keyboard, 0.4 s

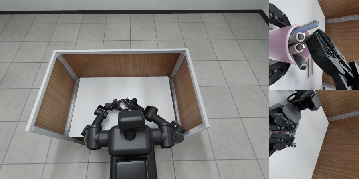R -79 1267 527, -63 47 61, 73 10 68, 16. L -55 1363 518, 93 31 18, 19 0 -98, 88. Camera 1400, 0 89 46, 100 0 0

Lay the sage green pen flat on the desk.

R> a4 r27 w7 x16 L> x8
